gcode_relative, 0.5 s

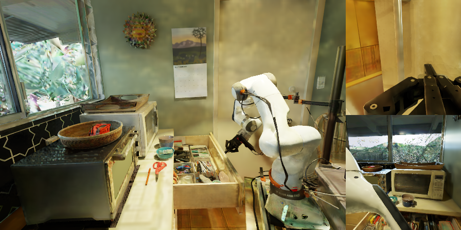R 281 -491 149, 65 27 -71, 67 23 70, 0. Camera 196 762 740, 37 -90 -22, -93 -37 -4

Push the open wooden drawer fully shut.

G91 G1 X0.4 Y-0.1 Z0.4 A0.0 B0.0 C0.0 S0.2
